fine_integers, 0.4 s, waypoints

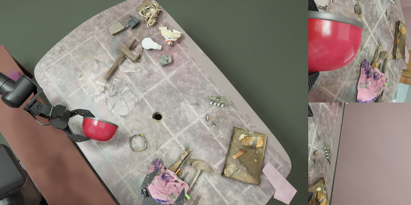R 485 -333 260, 92 28 -26, 29 -96 -1, 108. L 339 31 125, 51 -65 -56, -78 -63 2, 82. Camera 417 -301 1476, 15 19 -97, 79 -61 0
48501,-33318,25981,-23357,-3310,-17791,10780,33945,3128,12512,22186,-10498,11638,8166

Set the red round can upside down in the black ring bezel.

48501,-33318,25981,-23357,-3310,-17791,10780,37648,-1080,12631,19942,-15919,13782,4080
